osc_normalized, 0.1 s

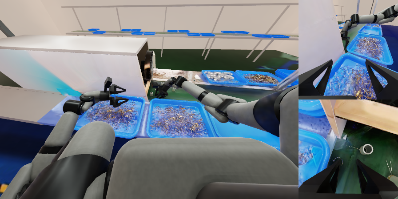R 565 -7 8, -9 56 -83, 99 15 0, 43. L 439 204 148, 33 -91 -26, -94 -34 0, 89. Base. Camera 62 57 501, 69 0 -72, 0 -100 0

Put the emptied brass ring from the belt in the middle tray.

[0.001, -0.001, -0.006, 0.000, 0.000, 0.000, 0.01, 0.000, 0.000, 0.000, 0.000, 0.000, 0.000, -0.98, 0.000, 0.000, 0.000]
